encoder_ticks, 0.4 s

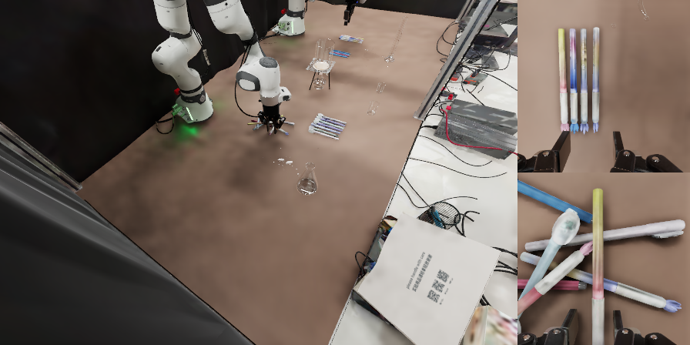R joints 6 14 5 -153 0 167 -87, 404 -440 20, 0 0 -100, 99 13 0, 36. L joints 1 -13 7 -164 4 151 2, 354 580 118, 0 0 -100, 4 -100 0, 44. Camera 886 -1148 840, -38 45 -81, 82 56 -8
2119,2208,2107,311,2044,3949,1060,36,2063,1899,2127,184,2098,3768,2071,44

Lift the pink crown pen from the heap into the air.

2119,2213,2109,318,2045,3946,1062,0,2063,1899,2127,184,2098,3768,2071,44
